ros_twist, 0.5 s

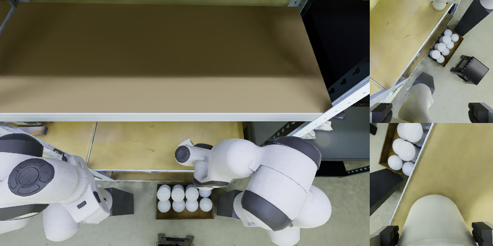R 229 -129 68, 18 -30 -94, 86 51 0, 76. L 33 224 442, 2 -2 -100, -81 -59 0, 78. Camera -23 -48 1092, 41 0 -91, 2 -100 1

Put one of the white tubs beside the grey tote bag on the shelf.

right_twist: {linear: {x: -0.032, y: 0.035, z: 0.003}, angular: {x: 0.01, y: 0.00, z: 0.00}}
right_gripper: {position: 0.078}
left_twist: {linear: {x: 0.000, y: 0.000, z: 0.000}, angular: {x: 0.00, y: 0.00, z: 0.00}}
left_gripper: {position: 0.078}
